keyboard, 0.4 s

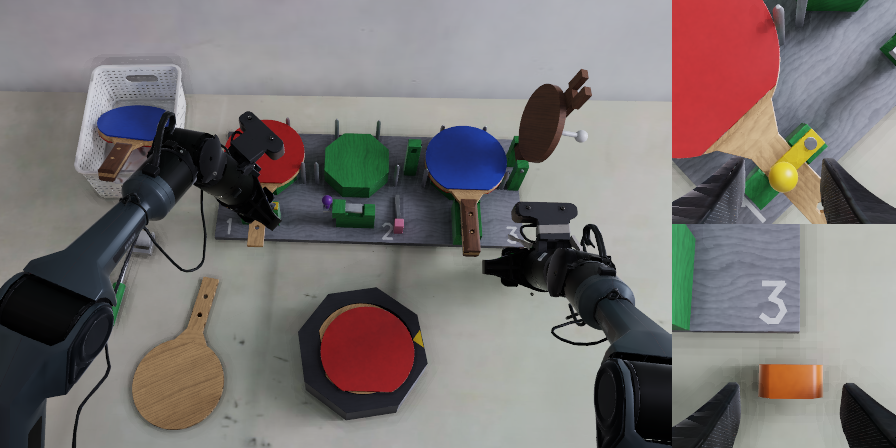R 289 904 402, 2 89 46, 100 0 -3, 55. L -122 863 494, 25 93 26, 68 2 -73, 45. Camera 946, 0 89 46, 100 0 0

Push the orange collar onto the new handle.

R> f9 w5
